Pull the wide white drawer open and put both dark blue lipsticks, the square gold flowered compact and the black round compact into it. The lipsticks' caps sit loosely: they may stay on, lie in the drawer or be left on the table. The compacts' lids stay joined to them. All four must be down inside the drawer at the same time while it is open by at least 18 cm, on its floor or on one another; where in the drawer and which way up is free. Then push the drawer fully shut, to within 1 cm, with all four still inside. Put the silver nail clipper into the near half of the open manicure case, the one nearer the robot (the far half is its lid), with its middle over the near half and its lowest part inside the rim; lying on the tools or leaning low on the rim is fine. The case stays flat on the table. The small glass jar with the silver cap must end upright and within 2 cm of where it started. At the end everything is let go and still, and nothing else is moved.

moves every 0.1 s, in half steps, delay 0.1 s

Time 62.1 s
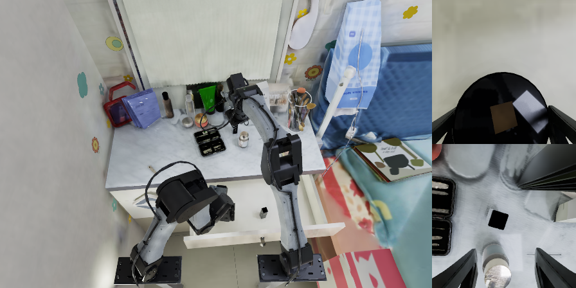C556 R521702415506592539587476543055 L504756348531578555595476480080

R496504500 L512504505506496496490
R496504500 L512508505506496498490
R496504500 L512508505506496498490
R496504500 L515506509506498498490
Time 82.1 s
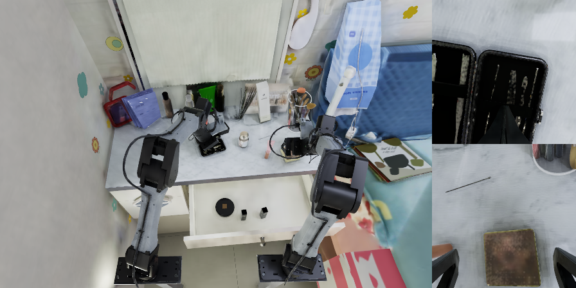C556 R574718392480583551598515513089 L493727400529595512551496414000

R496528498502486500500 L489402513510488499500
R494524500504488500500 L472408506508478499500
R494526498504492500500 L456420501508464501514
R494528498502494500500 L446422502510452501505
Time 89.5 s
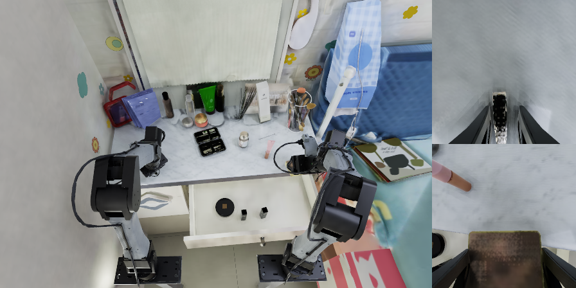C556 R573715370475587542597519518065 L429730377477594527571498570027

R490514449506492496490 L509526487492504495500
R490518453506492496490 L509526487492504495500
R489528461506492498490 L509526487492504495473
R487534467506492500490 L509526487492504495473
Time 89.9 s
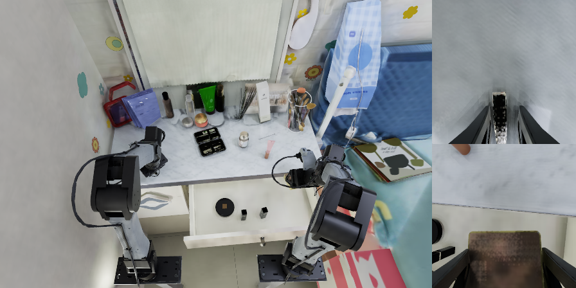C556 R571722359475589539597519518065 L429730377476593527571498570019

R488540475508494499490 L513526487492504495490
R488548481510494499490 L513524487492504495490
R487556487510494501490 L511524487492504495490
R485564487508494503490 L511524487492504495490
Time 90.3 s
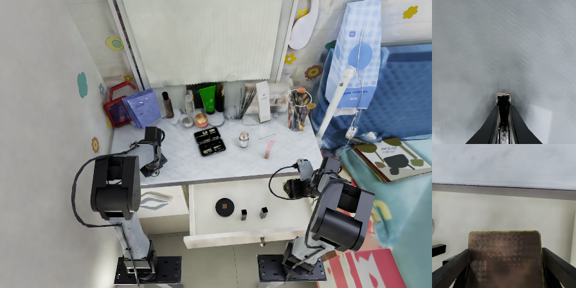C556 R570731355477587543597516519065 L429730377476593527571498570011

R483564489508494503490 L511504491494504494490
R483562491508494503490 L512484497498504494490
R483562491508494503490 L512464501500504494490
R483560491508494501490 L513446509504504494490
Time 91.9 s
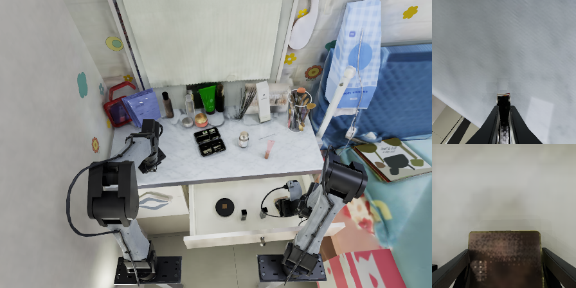C556 R566760350475584548596516521065 L430720374478595522572501570011

R499500512506496500490 L506446522514502499490
R501494514506496500490 L506452522514502499490
R501494514506496500490 L506454522514502499490
R499494512504496500490 L506454522514502499490
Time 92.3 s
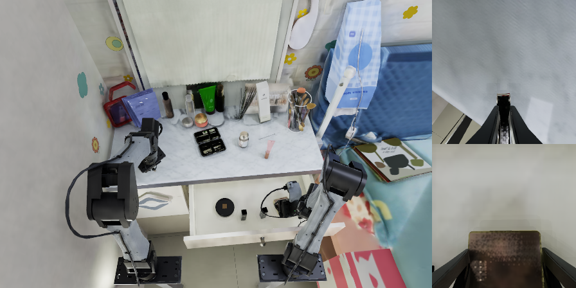C556 R566761350475584549596516521065 L430719374478595522572500570011

R499494512504496500490 L506454522514502499490
R499494512506496500490 L506454522514502499490
R499494512506496500490 L506456522512502499490
R499494512504496500490 L505462518510502499490
R499494510 L505480512506502498490
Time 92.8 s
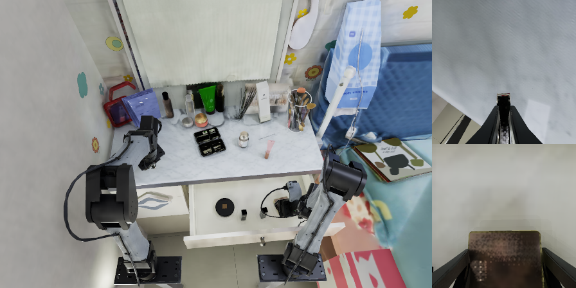C556 R566761350475584549596516521065 L430715375478594525572498570011

R499494510504496500490 L504492504
R499494510504496500490 L504492504
R499494510504496500490 L504492504
R499494510504496500490 L502492504
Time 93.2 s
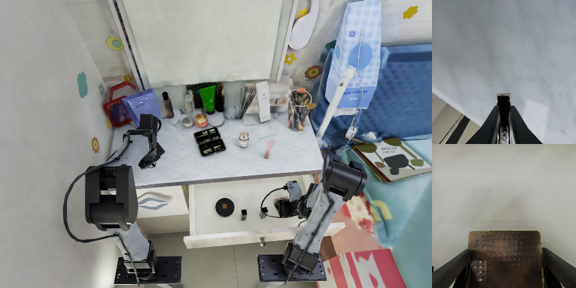C556 R566761350475584549596516521065 L430714376479594527572496569011

R499494510504496500490 L502492504
R499494510 L502492504
R499494510 L502492504
R501494510 L502492504
R501496508 L502492504
R500496506 L502492504
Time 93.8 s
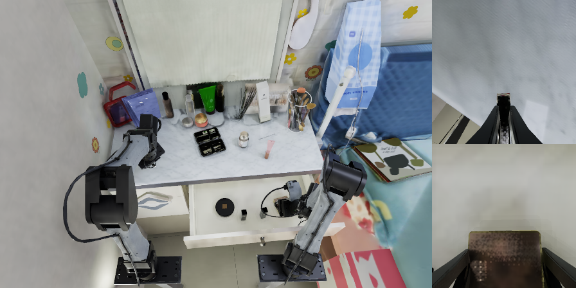C556 R566761351475583550596516522065 L430714376479594527572496569011

R500496504 L502492504
R502496504 L502494502
R502496504 L500494502
R502496504
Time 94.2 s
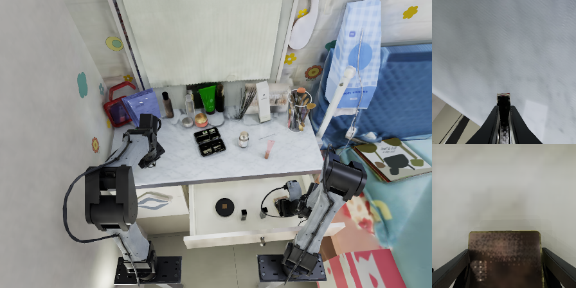C556 R566761351475583550596516522065 L430713377480594527572496569011

R502496504
R500496504
R500496506
R502496506502498500520 L508478501500506500490
R502496506502500500520 L514454503500510500490
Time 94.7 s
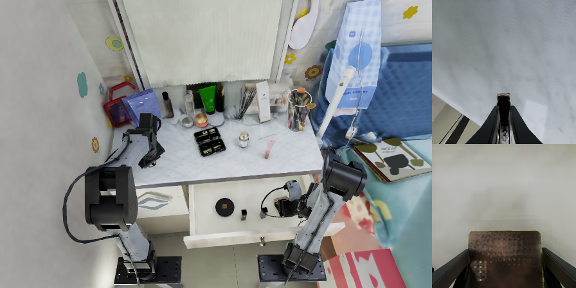C556 R566761351474583549596516523068 L431713376480594527573496569011

R502496504502500498514 L531464516498526500490
L544488525496538500490
R502476502 L558514522490548499490
R502454500504500498500 L566528521488554499490
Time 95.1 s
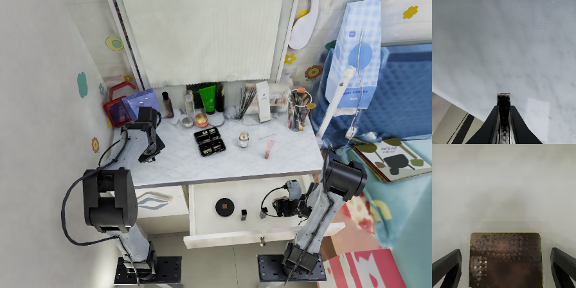C556 R566761351474583549596517523084 L434706379483594530580495560011

R504434502504500496500 L566538523488558499490
R500430496 L568540523488558499490
R500432496 L570538525490560501490
R504434498504502496500 L574536526490560501490
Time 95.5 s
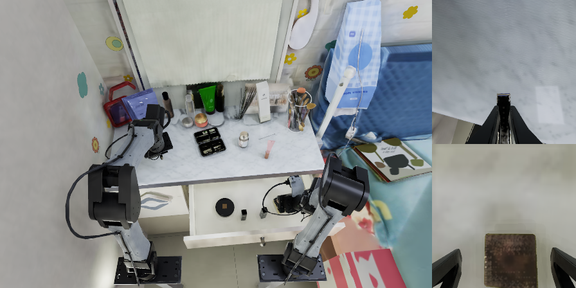C556 R566750352474583550596516524084 L443707383491595530593497537011

R506436498 L574534526490560501490
R508436501504500496500 L574534526490560501490
R506434498 L576532524490558501490
R508430499506500496500 L578532520490560501490
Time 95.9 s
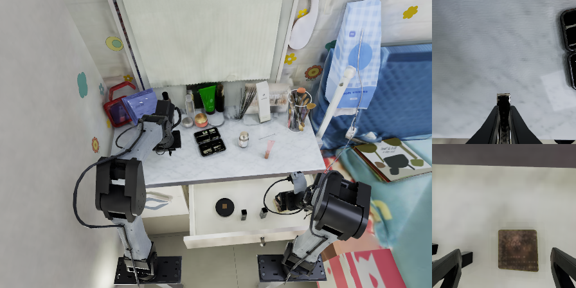C556 R565739350473583549596517524084 L453708388499595531600498509011

R508428495506502498500 L578532522492560499490
R508430495 L578534520492560499490
R508430495 L578536520492560499490
R508428495504502496500 L580538520494560498490
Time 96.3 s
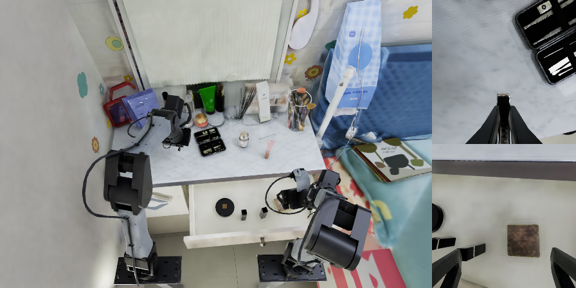C556 R565730347473583548596518524084 L462708392507595529599498485011

R508426497 L578538518494560498490
R510426499 L575538516494560498490
R512428497506502496500 L575538516494560500490
R512428497506502496500 L575540514496560500490
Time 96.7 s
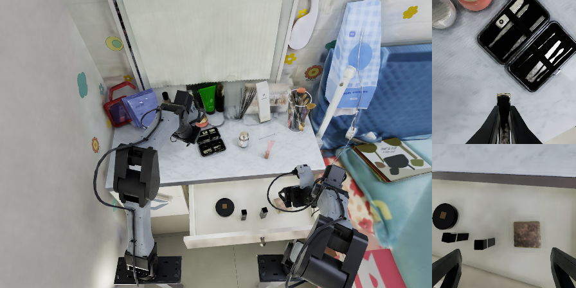C556 R564718345472583548595518524084 L473708397515595527591497458011

R510450503506502496500 L575542512496560498490
R511472507506502496500 L573544510496560498490
R508492505 L571552509496560498490
R506496504 L571558507498562498490
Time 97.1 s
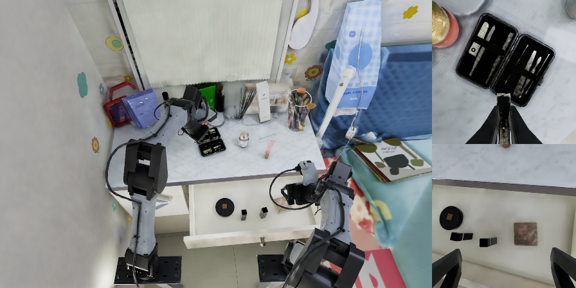C556 R564710344473583549596517524084 L484709401523595522573499432011

R506496504 L560570501496550498490
R508496503 L546576494494538498490
R508496503 L535576491494526498490
R506496504 L528564494494518498490
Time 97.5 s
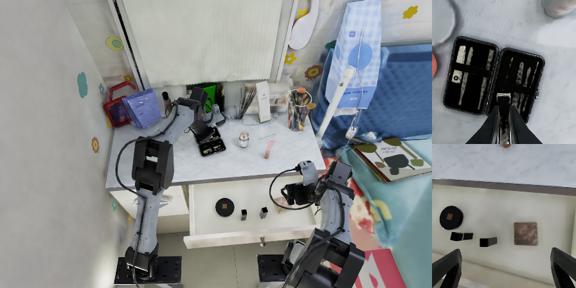C556 R564710344473583549596517524084 L490714403527594518556500417011

R506496504 L523564488492512499490
R506496504 L521568484490508499490
R506496504 L519570483488506499490
R506496504 L516576475484506501490
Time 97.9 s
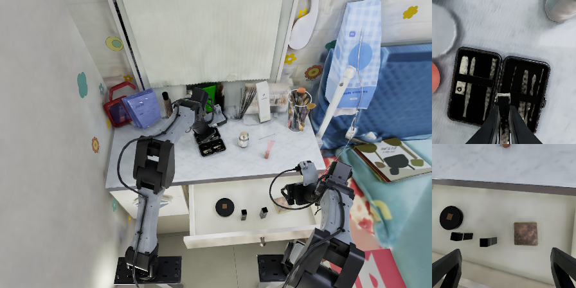C556 R564710344473583549596517524084 L491716405529594521553502415011

R506496504 L516580475484506501490
R506496504 L516582475486504501490
R506498502 L516576473486504501490
R504500500 L516568471484504501490
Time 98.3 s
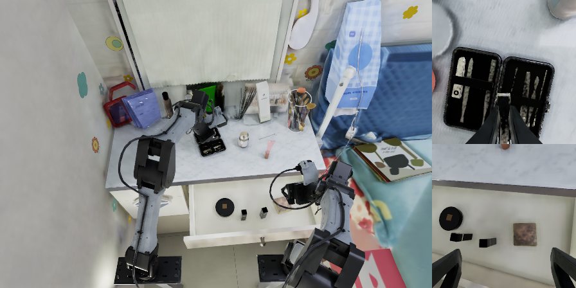C556 R565709344474583550596516524084 L492718405529593521552503415011

L514560473484504501490
L514558475486504501490
L514558475486504501490
L514558475486504501490
L514558475486504501490
L514558475486504501490
L510550479488504501490
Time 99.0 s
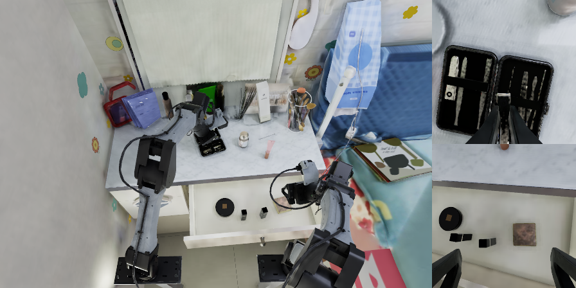C556 R565709344474583550596516523084 L492722404529594518552501414011

L507532487492502499490
L504510496
L502500500
hold
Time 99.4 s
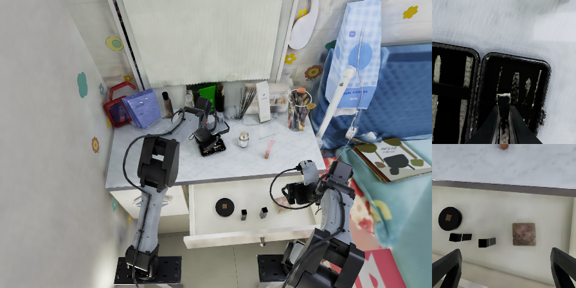C556 R565709344474583550596516523084 L493727401528595514551497414011

hold
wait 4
L498496502500500500515
L498496502500500500515
L498496502500500500512
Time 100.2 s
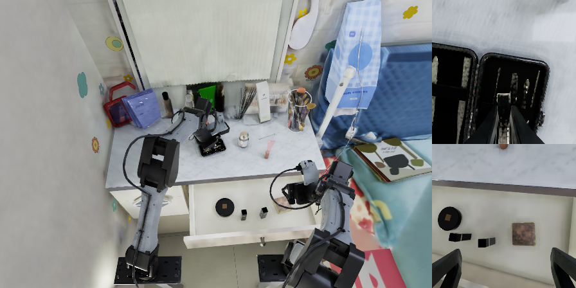C556 R565709344474583550596516523084 L494727401529595513550497414019

L498496502
L498496502
L498498502
L501452508506498500500
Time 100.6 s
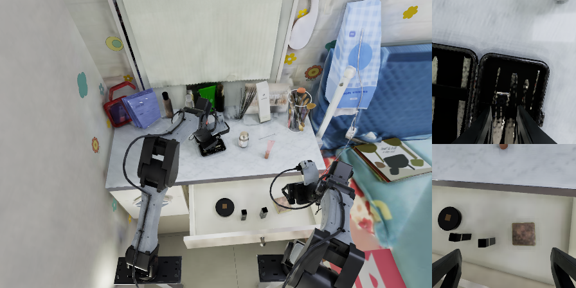C556 R565709344474583550596516523084 L494727401529595513550497414025

L503408514510500497500
L507400491512490501500
L516402471516480503500
L513422459512478505500
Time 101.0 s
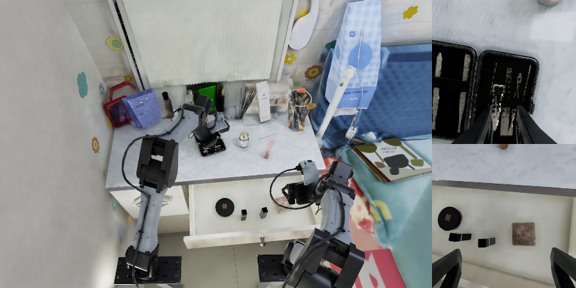C556 R565709344474583550596516523084 L494722399528595513552496414025

L514450445513472507500
L505478439513468507500
L500492424509464507500
L498482452508470505500
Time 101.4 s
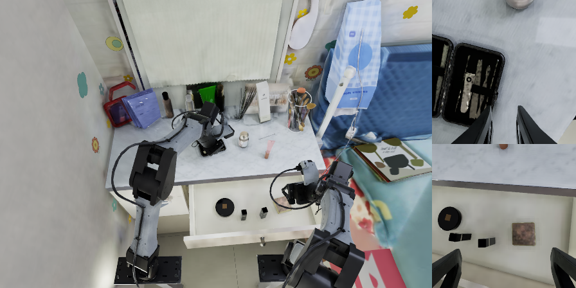C556 R565709344474583550596516523084 L497719388525595519560500420025

L494482454512470505493
L494486452516470503493
L495494430514468503500
L496486454510474503500
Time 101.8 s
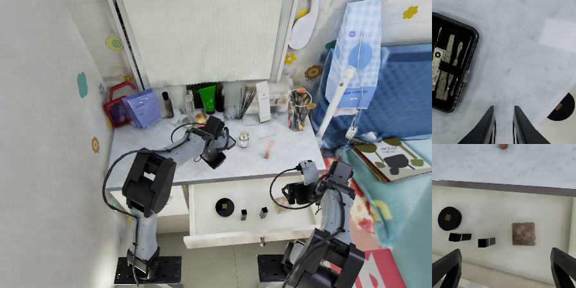C556 R565709344474583550596516523084 L498722377521595524568503427019

L495486456512474501500
L494490452518472499500
L495494430518470499500
L494486454514476501500
